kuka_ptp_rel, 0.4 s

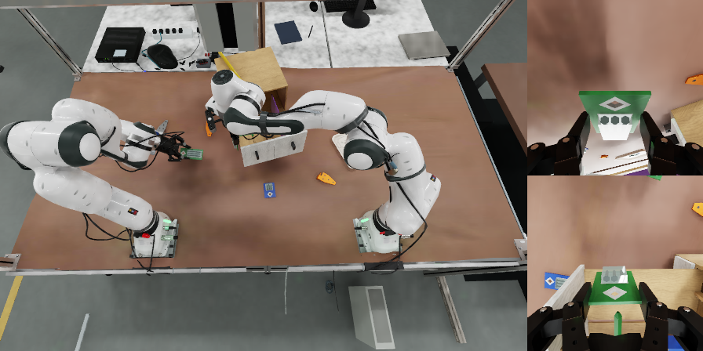R joints 50 38 20 -67 -12 104 -38, 335 132 256, 0 1 -100, 96 28 1, 57. L joints -23 -4 16 -161 -74 145 -21, 360 394 84, 11 -59 -80, 98 -9 20, 55. Camera -274 -8 1192, 41 1 -91, -1 -100 -2

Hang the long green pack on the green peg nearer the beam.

R: PTP_REL {A1 -7.01, A2 -8.76, A3 3.47, A4 -10.30, A5 8.20, A6 8.71, A7 -4.33}
R: GRIP(16.7)
L: PTP_REL {A1 -2.28, A2 -3.14, A3 -1.61, A4 -1.58, A5 -3.49, A6 2.62, A7 11.08}
L: GRIP(43.1)
